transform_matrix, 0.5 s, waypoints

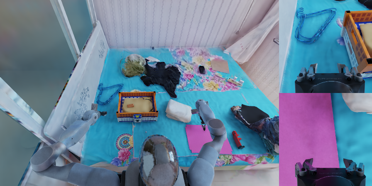R 520 -578 14, -24 -32 -92, 96 -23 -17, 80. L 598 389 192, 64 -6 -76, -9 -100 0, 53. Camera -120 66 1236, 67 -1 -74, -2 -100 0
right matrix: 0.157 0.958 -0.238 0.520 0.918 -0.231 -0.324 -0.578 -0.366 -0.168 -0.916 0.014; gripper: 0.080
left matrix: 0.760 -0.092 0.643 0.598 -0.072 -0.996 -0.056 0.389 0.646 -0.003 -0.763 0.192; gripper: 0.053

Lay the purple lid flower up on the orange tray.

right matrix: 0.155 0.959 -0.240 0.476 0.919 -0.229 -0.323 -0.576 -0.364 -0.170 -0.916 0.012
left matrix: 0.761 -0.092 0.643 0.598 -0.072 -0.996 -0.057 0.389 0.645 -0.003 -0.764 0.191; gripper: 0.054
